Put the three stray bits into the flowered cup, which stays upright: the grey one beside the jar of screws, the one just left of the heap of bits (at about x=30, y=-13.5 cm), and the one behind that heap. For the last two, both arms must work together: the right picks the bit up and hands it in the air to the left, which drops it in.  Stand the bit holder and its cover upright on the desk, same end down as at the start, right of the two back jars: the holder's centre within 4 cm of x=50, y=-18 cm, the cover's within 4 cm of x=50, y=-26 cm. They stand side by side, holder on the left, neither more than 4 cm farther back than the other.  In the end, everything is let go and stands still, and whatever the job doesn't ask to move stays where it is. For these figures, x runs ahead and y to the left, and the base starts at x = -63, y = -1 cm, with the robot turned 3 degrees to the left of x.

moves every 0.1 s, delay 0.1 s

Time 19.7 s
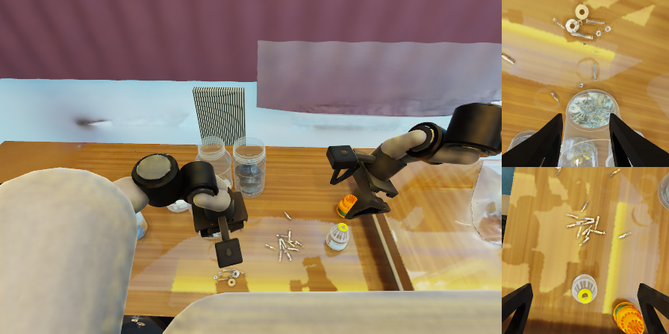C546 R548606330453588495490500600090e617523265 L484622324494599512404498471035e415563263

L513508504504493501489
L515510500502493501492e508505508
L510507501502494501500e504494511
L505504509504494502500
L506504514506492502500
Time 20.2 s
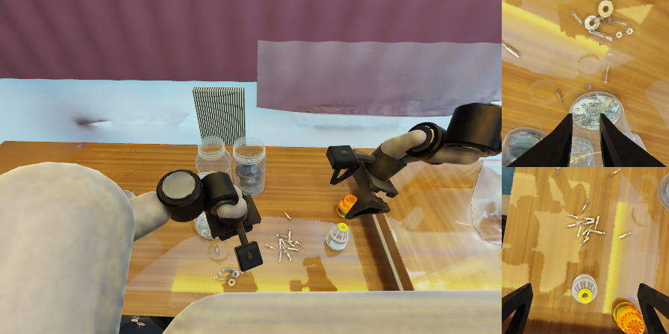C546 R548606330453588495490500600090e617523265 L488626326489598517409497459022e419568265

L511510506503492501500e510508508
L511512503502492501500e509503510
L507510508504492502500
L509506512506492502500
L510510507504492502500e512506510
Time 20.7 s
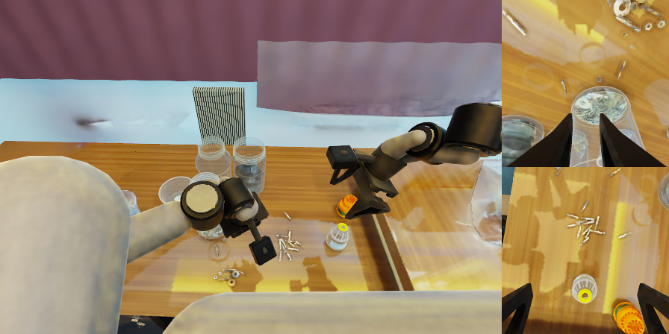C546 R548606330453588495490500600090e617523265 L492631330482596523416497446022e423572269

L510511503503493501500e511502512
L506508510505493502500
L507505515506492502500
L508509509504492501500e514503513
L508510506503493501500e512499514
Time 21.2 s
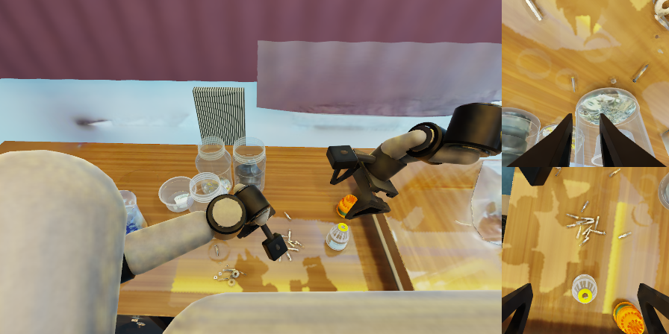C546 R548606330453588495490500600090e617523265 L495638332476594524425498434022e429575272

L504504508503496502500
L503501512503497500500
L502505508502497500500
L499508507501496501500e505494510
L500506507502497500500e504491512
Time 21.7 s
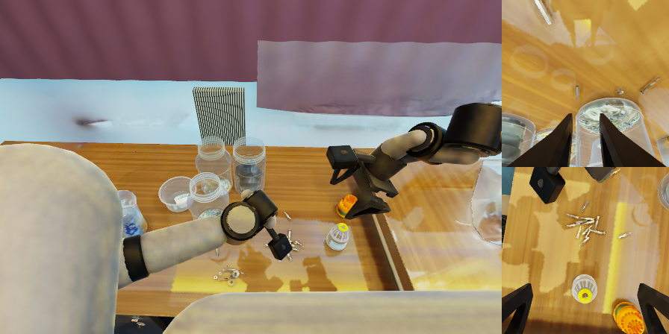C546 R548606330453588495490500600090e617523265 L495642335472593525430498429022e432576276

L501503508
L501502507502498500500
L502504505
L501504504e504494509
L501503505501498500500e504491511
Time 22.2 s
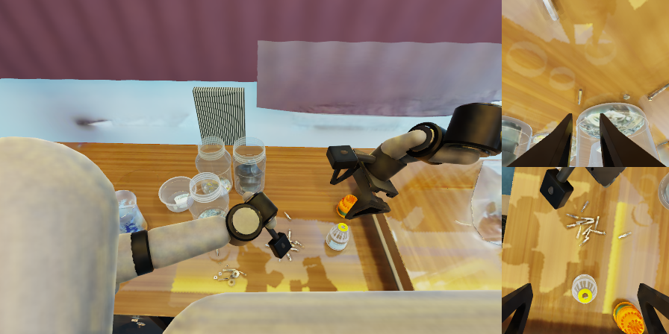C546 R548606330453588495490500600090e617523265 L495644337471592526431499427022e434574279

L500501506
L503500505
L502503502
L501504502e503493508
L500505502500499500500e504491509
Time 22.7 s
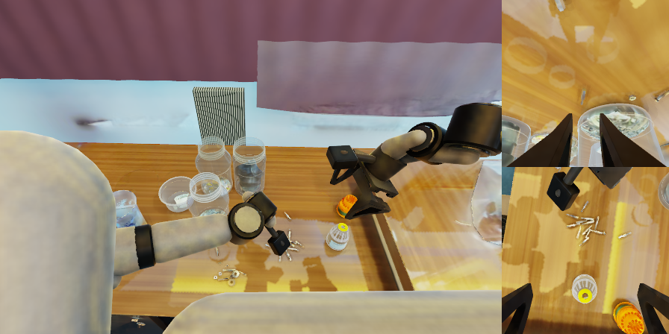C546 R548606330453588495490500600090e617523265 L494646339471592526432499426022e435572281

L500502505
L501502505
L501503503
L500504502
L501503502e504493507
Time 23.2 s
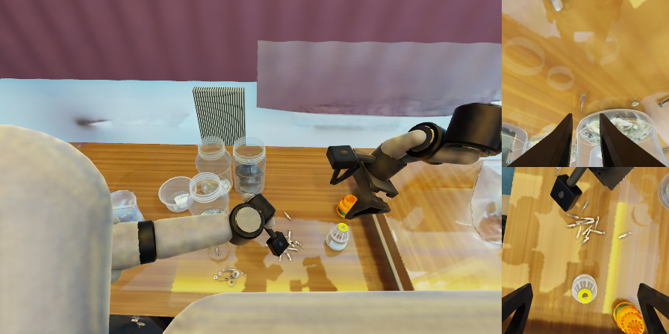C546 R548606330453588495490500600090e617523265 L493648340470592526433499426022e436570283

L502502502e503493507
L502498504
L503498503
L501499502
L501499502
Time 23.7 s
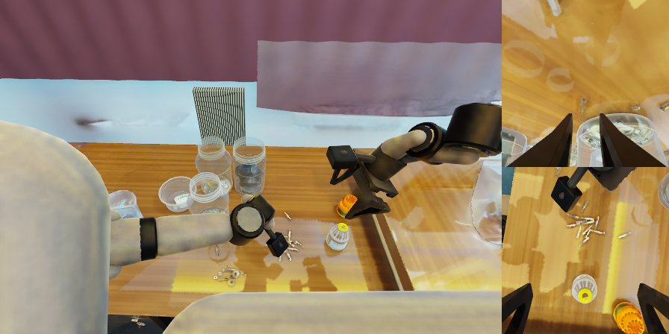C546 R548606330453588495490500600090e617523265 L494649340470592526433499426022e436569284

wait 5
L499502501
L498503502
L498505502
L499505501
L499505500e503495505
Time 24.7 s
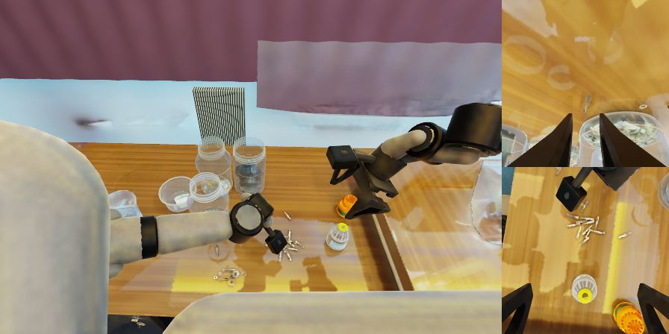C546 R548606330453588495490500600090e617523265 L492649342470591527433500425022e437569285

L500505500e503494505
L499503502
L500503502
L499504501
L498505500
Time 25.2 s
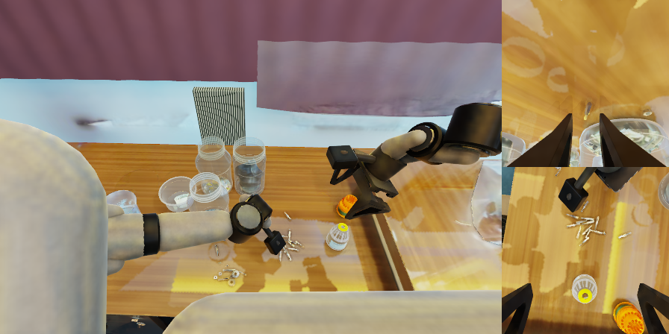C546 R548606330453588495490500600090e617523265 L492651343470592527433500426022e437568286

L499505499
L500505499
L500505500e503497504
L501505499e503496504
L500502498
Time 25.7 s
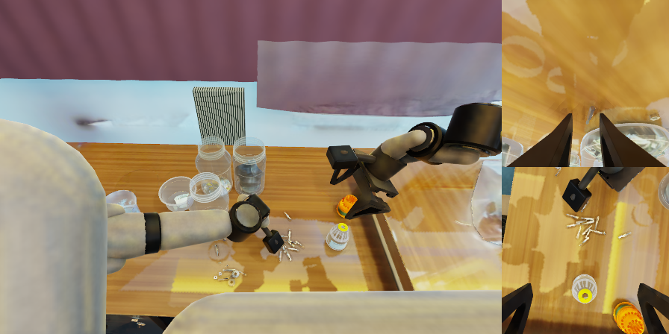C546 R548606330453588495490500600090e617523265 L491654343470592526433499426022e438568286

hold
L500501497
L500501497
L500501497
hold
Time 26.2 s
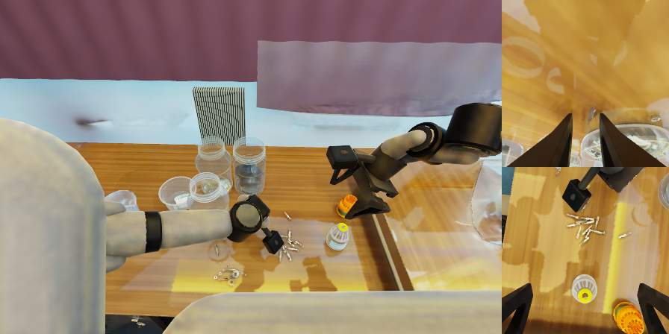C546 R548606330453588495490500600090e617523265 L491653343470592526433500426022e438568287

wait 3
L500501500
L501502500
L501502500501500500494
L500501500501500500494
L500501500500500500490
L500500501500500500491
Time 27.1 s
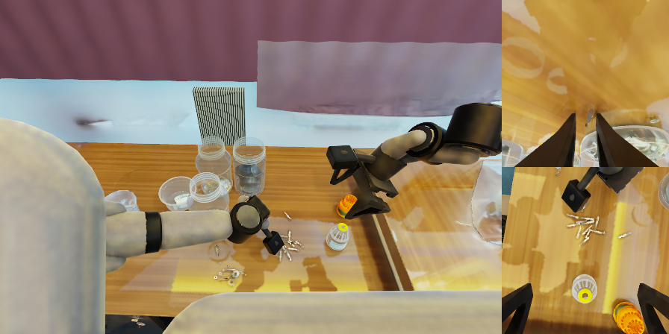C546 R548606330453588495490500600090e617523265 L491654343470592527433500426013e438568287

L500500501500500500493
L500500501500500500495
hold
hold
hold
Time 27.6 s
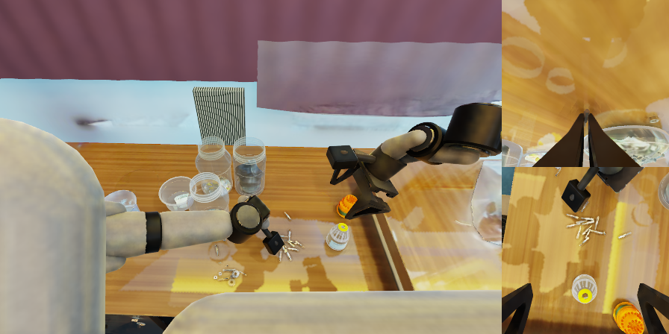C546 R548606330453588495490500600090e617523265 L492654343470592527433500426003e438567287

hold
L501495498500500500504
L503490496
L504491496
R499501500500501500494 L501491495
R498501500500501500494 L499490492
R497502500500501500489 L501488489e497488503
R497503499499501500489 L500488490500499500500e497487504
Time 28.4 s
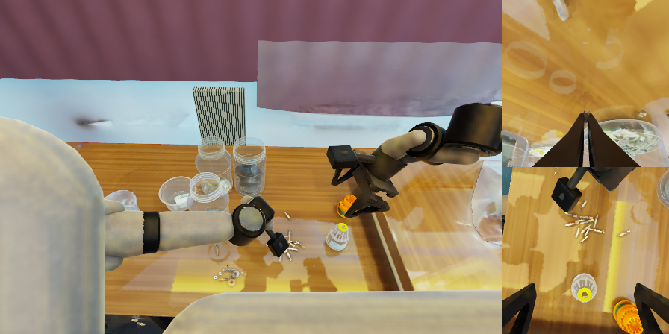C546 R548606331454589496492500600080e617523265 L494649339471592527433500426003e437566287

R497503499499501500489 L500487492
R495503499500501500491 L500488491500498500500
R496502499500501500494 L499493492
R496503499500501500489 L499494492499499500500
R494504499500501500489 L498492491
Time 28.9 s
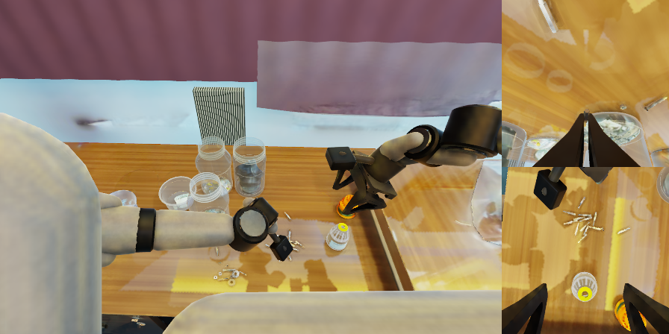C546 R548607331455589497495500600060e617524266 L495645335472592526434501425003e436562288

R492505498500501500489 L499491487499499499500e497486503
R491505497500502500489e497500505 L499491487e498485504
R492505497500502500489e497500505 L500489491
R494503501500502500494 L500489490500499499500
R496501505 L499491488
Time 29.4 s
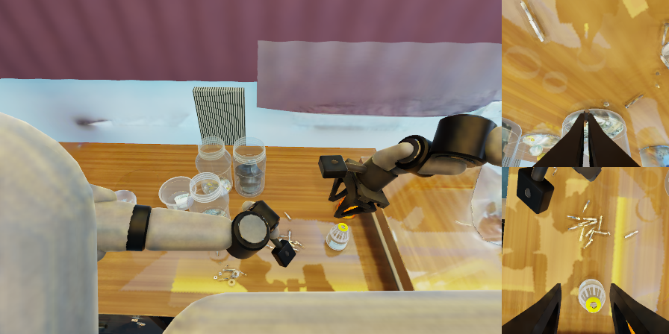C546 R545611329455589497498502600040e616525267 L496641329474593525435501424003e435557288

R495503502501502500500 L498492489
R494505501500502500494 L495491491499498499500e496485501
R492506500500503499494 L491490493499498498500e493482500
R490507498500503500489 L488488496500498498500
R491508497499503500489 L489489494499498498500
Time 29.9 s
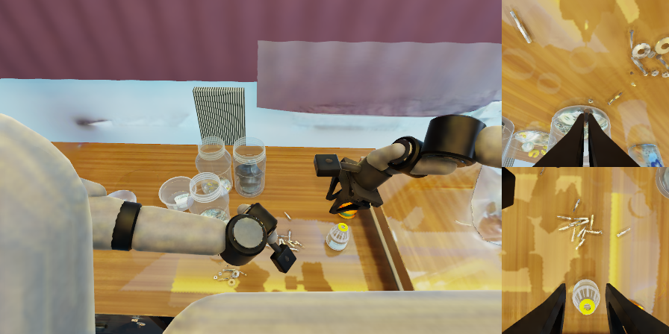C546 R544612331456590501503500600030e615527269 L493637324475594523437502423003e432552287

R490508496499502500491 L490490491499498498500
R490507497499502500500 L490490493499498499500
R491507497499502500500 L488491496499498499500
R492506497500502500500 L486492499499497498500
R492506497500502500500e496501506 L484493501499497498500
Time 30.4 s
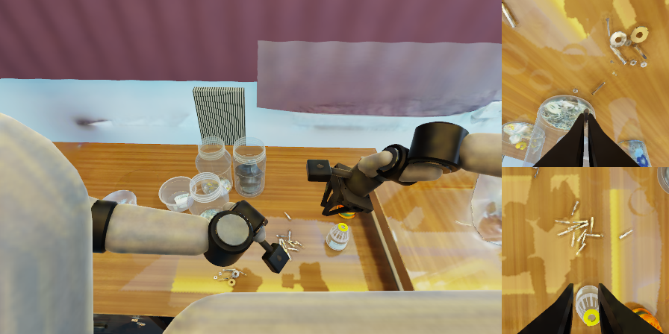C546 R541616330458591503508500600021e614530272 L488633321477595520440502420003e427547283

R492506497e496501506 L485492502499498498500e490484491
R493504501500502500500 L485493500498498498500e490483491
R495502504501503499500 L485491503499498498500
R494504501 L486492501499498498500
R493504501501502500500 L486491502500498498500
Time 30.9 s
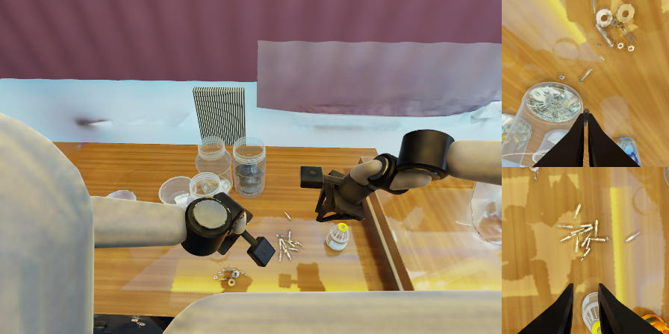C546 R538619329458591503511501599021e613532274 L481630321480597517443502418003e422541278

R494506500500503500500 L486492501499498498500
R494506498 L485492502499498498500
R494506499500502500500 L486491502499498498500
R494506500500503499500 L486491501499498498500
R494506499 L486491502499498498500
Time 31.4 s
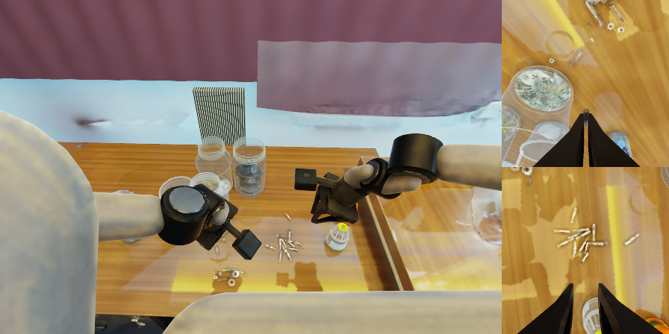C546 R536621329460591506516501599021e612535276 L475627322483598514446503416003e418535273

R493505499500502500500 L486492501499498498500e496481491
R494506499 L486492502500498498500e497480491
R494506498499502500500 L485491504500498499500
R495504499 L487495502
R495504499500502500500 L488495502500499499500
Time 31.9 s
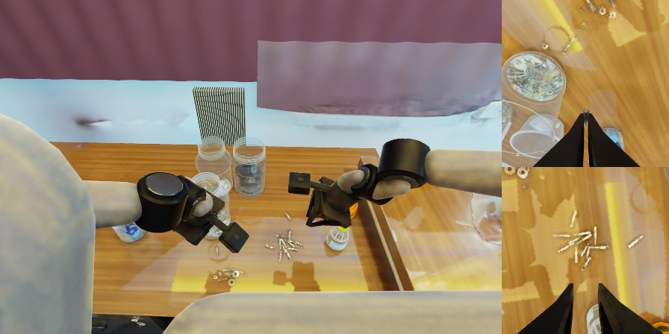C546 R533624328460591506518501598021e611538277 L469624322486598512448503415003e416528268

R495505500 L487493502499499498500
R494506498499502500500 L483492502499497498500
R494505499499503499500 L484491503500497498500
R494505500 L485492502499498498500e500484491
R493505501501502500500 L485492502499498498500e501483492
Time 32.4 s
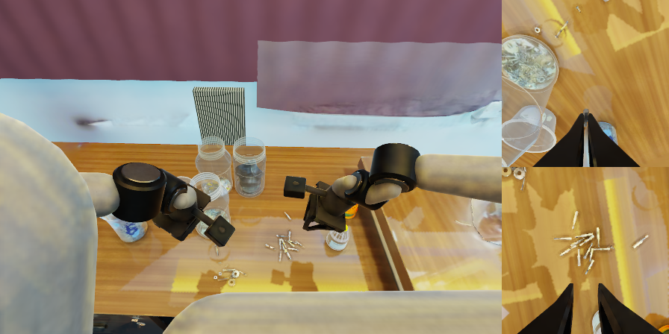C546 R531626327462592507522502598021e610541279 L463621322490599510451504413003e414524263

R494505501501503500500 L483491504
R494505499 L484492502500498499500
R495503501 L489495501
R496503501500502500500 L488494502499498499500
R495504501500503499500 L488492503499498498500
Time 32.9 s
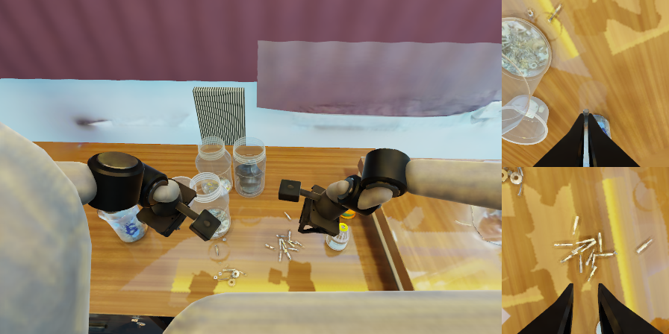C546 R530629327462592509525501597021e609544280 L458619322493599507452503412003e414519259

R494505500 L483491504500497498500
R493505500500502500500 L483492503500497498500
R494505501500503500500 L484492502
R494505500500503500500 L484492502499498499500
R494505500 L485492503499498498500
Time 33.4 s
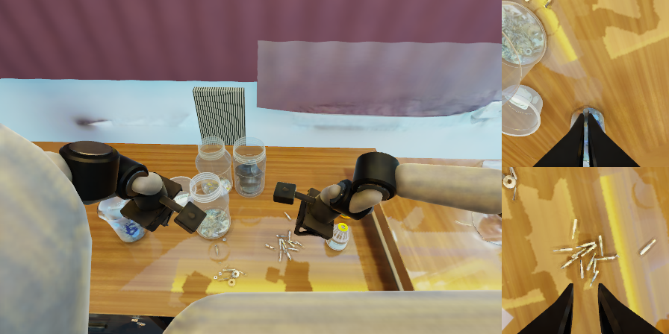C546 R527631327464593510529501596021e607548282 L451615323496600506456503410003e414515255

R494505500500502500500 L483492503499497498500
R496503501 L488494502
R495503500500502500500 L489495504500498499500
R495504501500503499500 L488495505500498498500
R493506500 L484495506499497498500
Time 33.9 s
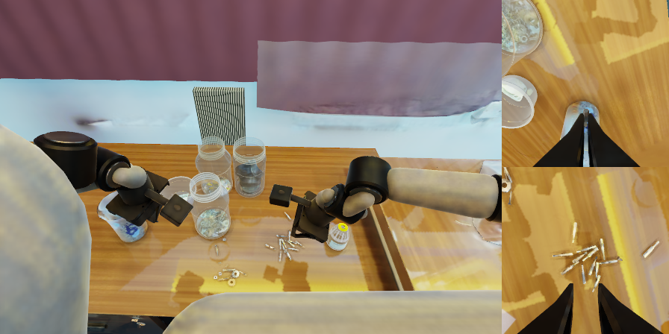C546 R526634327465593511533501594021e606552282 L446613324499600504459503409003e414513253

R493506500500502500500 L483496505499497498500
R494505500500503500500 L485496504499498498500
R493505499500503500500 L485496503498498498500
R493505500500503500500 L484496504498497497500
R494505500 L487497503499498498500
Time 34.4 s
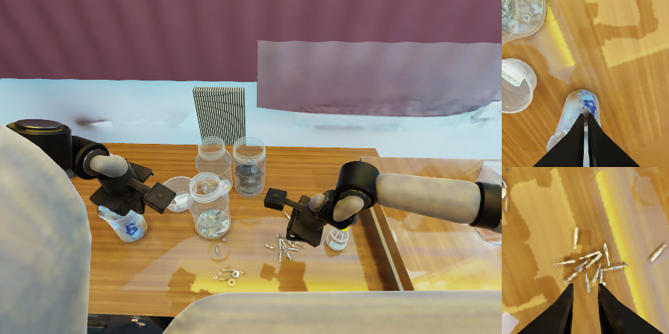C546 R523637326467593513537500593021e604556283 L439611328503600504462505408003e414512253

R495504500500502500500 L488501503498498498500
R495504500 L489502505498498498500
R494505500500502500500 L486503507498497498500
R494506501500503499500 L491503506497498497500
R494506500 L490504506497498497500
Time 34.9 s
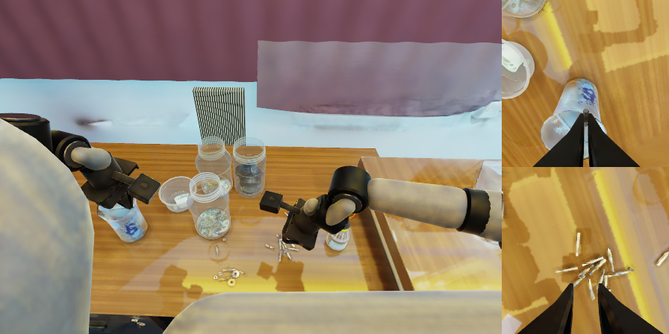C546 R522639326468594514540500592021e602560284 L431611330506600502467504406003e413513254

R493505500500502500500 L490503507498498497500
R494505500 L490504507498498497500
R494505500499502500500 L491503506498498497500
R495505501 L491504506497498497500
R495505502500502500500 L491504507497498497500
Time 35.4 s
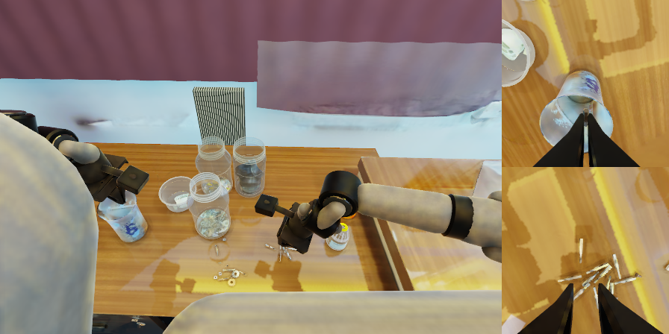C546 R519642326469594514542501591021e599564284 L426612334511599500471503404003e413516257

R496505501e497513496 L492504507498499497500
R496504501e497513495 L494504505498499498500
R496504499 L494503505498499498500
R494503498 L495503505498499498500
R495503501 L495503504499499498500
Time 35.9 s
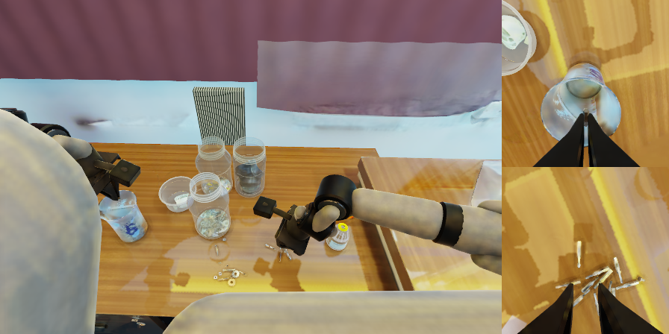C546 R519645326470594515544500590021e598568283 L421613338514599498474502404003e413519261

R496503500 L496503503498499498500
R496503499500501501500e497510496 L496502503
R496503499e497511495 L497502503499500498500
R496502499 L498502502
R495500499 L497502502498499499500
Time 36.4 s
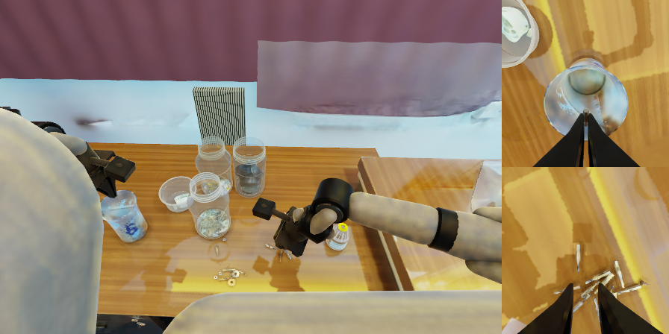C546 R518647326470594515545500589021e597571282 L418614340517599498475502403003e413521263

R496500501 L498501502
R497501501 L499501503499499498500
R497501501 L498502502
R498502501e497509496 L497502501
R497502500e497510496 L498502502499500499500
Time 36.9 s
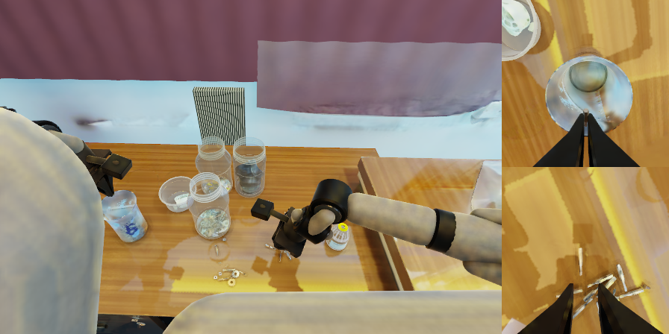C546 R518647327471594516545499589021e596572282 L416615341518598497477501403003e413523264

R496502498 L498502503499500498500
R495501498 L498502502
R496502499 L498502501498499499500
R496501499 L499501501
R497502499
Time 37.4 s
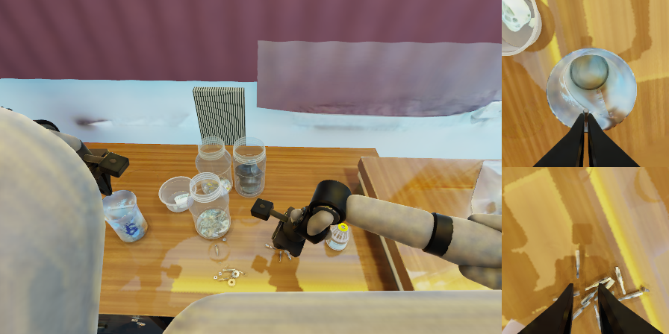C546 R517648327470594516545499589021e596574281 L415615343519598496478501402003e413524266

R497501498
R498501498
R497500498
R497500498
R497500498
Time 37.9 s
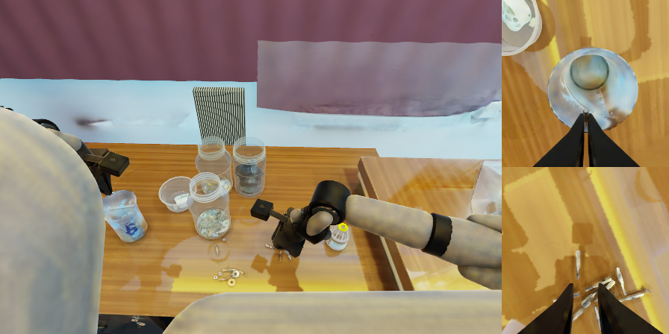C546 R517648327470594516545499589021e596574281 L415615343520598496478500402003e413525266

hold
hold
hold
R499502500 L502506499
R498503500 L503511497
R498504499 L504515496
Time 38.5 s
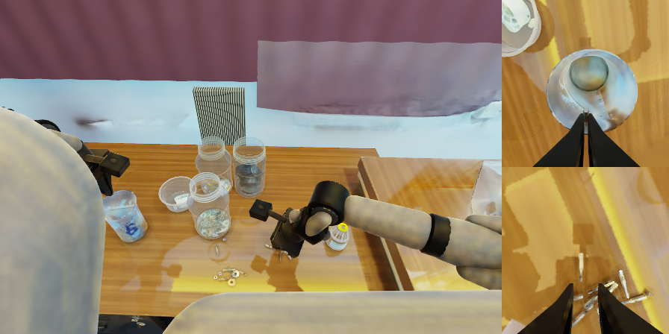C546 R516649327470594515545500590021e595574281 L416617342520598495478500402003e413525266

R499503499 L502511497
R499503500 L502512497
R499504501500501500500 L503513498
R498504501e496509496 L504514498
R499503501e496509496 L503514497
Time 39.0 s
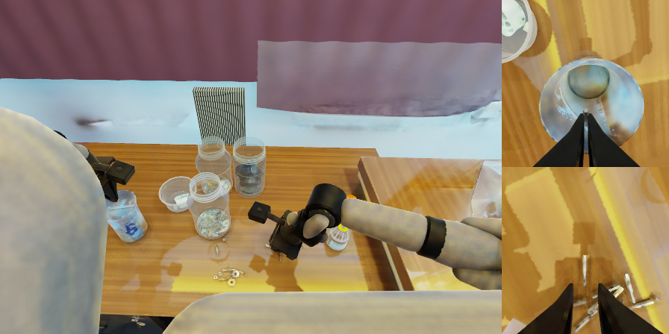C546 R515651326470594515545500589021e594576281 L417622341521598495478500403003e413527267

R499502501 L501512498
R498500501 L500510498
R499500502 L500510498
R500501502 L501509498
R500502502 L501509498
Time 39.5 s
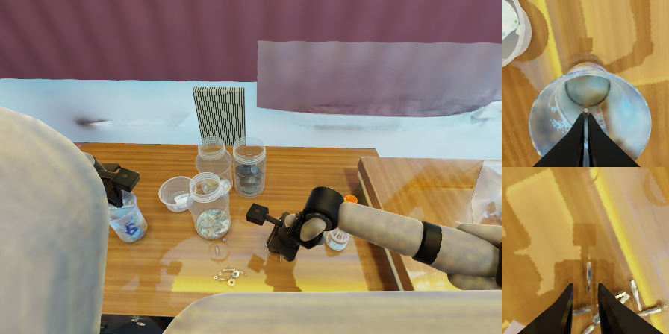C546 R514652326469594515545500589021e593578280 L418626341521598495478500403003e413530268

R500502502 L500507498
R501501502 L500507499
R501501502 L499507499
R501502502e498506497 L500507499
R501502502e497506497 L500506499
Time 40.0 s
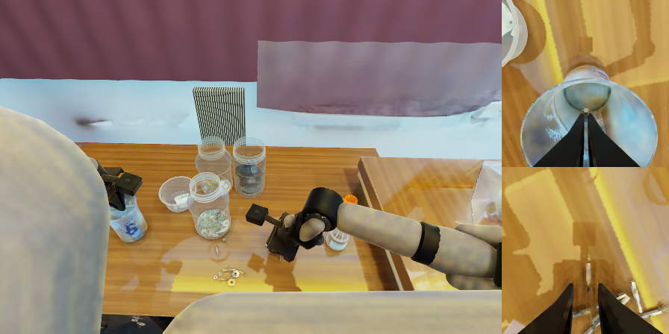C546 R514653326470594515545500589021e593579279 L419629341521598495478500403003e413531268

R500502501 L500506499
R499500502 L500507499
R499500503 L500507499
R500501502 L500507499
R501502502 L500507499
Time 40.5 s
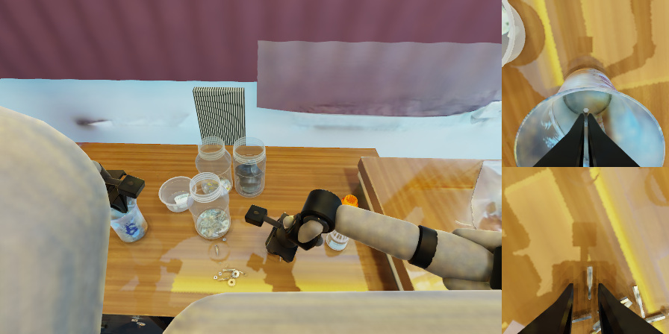C546 R514653326469594515545500589021e592580279 L419631340521598495478500403003e414532269

R501502501 L499505499500500500514
R500502502 L499502499500500500514
R500502502 L498501500500500500509
R501501502
R501501502
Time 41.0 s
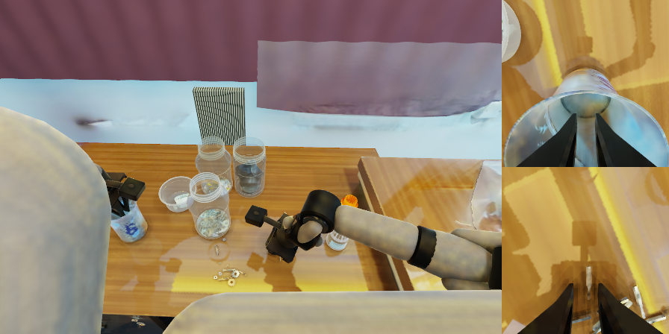C546 R514654326470594515545500589021e592580279 L419633340521598495478499402015e414533269

R500502502
R501501502
R501501502
R501501502
R501501502
R501501502
R501501502
R501501502
R501501502
R501502502
R501501502500501500494
R501501502500501500494
R500502501500501500491
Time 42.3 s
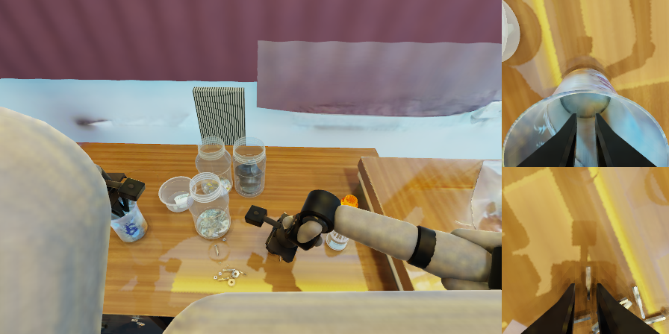C546 R514654326470594515545500589015e592580279 L419633340521598495478499402015e414533269

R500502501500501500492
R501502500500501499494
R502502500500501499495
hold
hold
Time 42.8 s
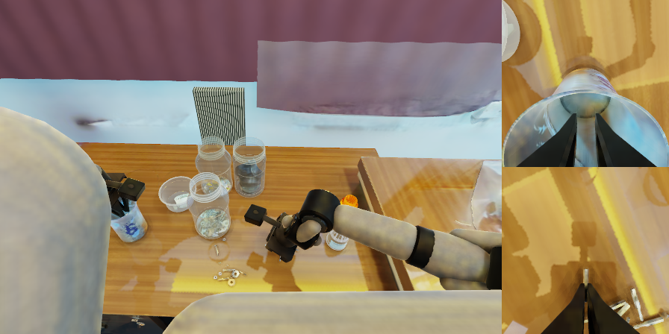C546 R513654327470594515545500589003e592580279 L419633340521598495478499402015e414533269

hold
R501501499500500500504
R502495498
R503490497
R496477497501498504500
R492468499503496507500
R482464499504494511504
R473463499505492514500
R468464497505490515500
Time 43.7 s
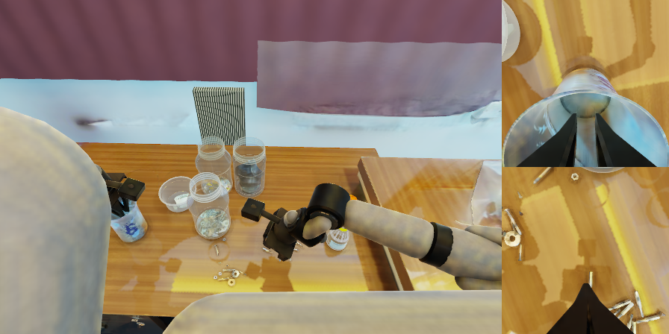C546 R505640324454587515538504592000e596577278 L419633340521598495478499402015e414533269

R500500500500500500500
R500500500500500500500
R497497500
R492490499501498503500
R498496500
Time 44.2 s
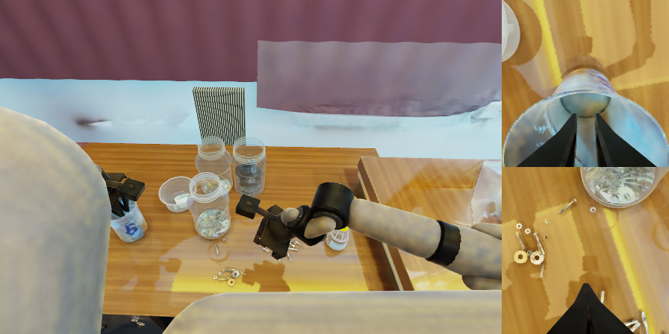C546 R503638323449585514535505594000e597576278 L419633340521598495478499402015e414533269

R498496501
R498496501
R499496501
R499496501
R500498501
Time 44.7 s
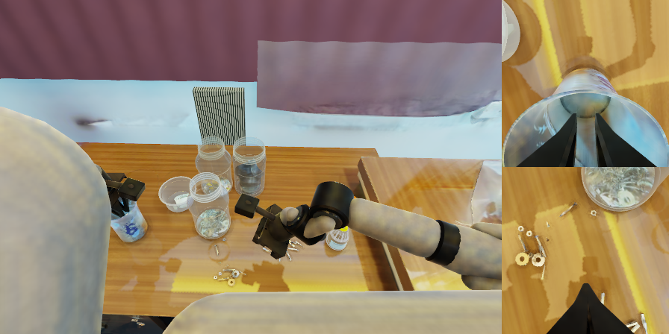C546 R502637323449585514534505594000e597576278 L419633340521598495478499402015e414533269

hold
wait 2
R502502500500500498518
R504504500499501495518
R509508501497502490515
R512511502496502487500
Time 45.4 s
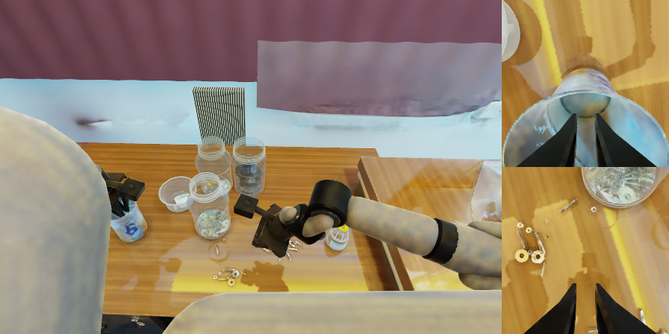C546 R504639323455588513535504593018e595576280 L419633340521598495478499402015e414533269

R513512503496502485500
R510511502497502486500
R505507502498502491500
R505506501498502493500
R507507501498502493500e491498508
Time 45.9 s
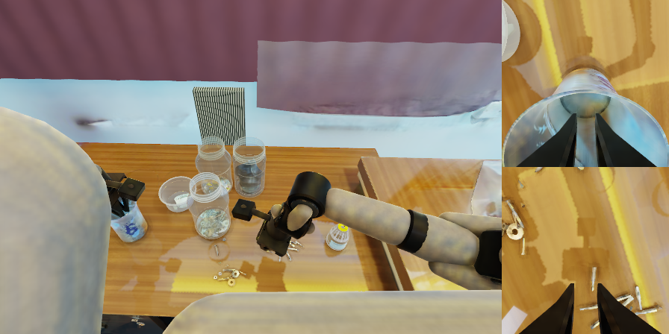C546 R509644323475596509539502592020e588578284 L419633340521598495478499402015e414533269

R506507501498501494500e492497509
R505504503499501494500
R504504502499501495500
R503505502499501496500
R504506503499501496500
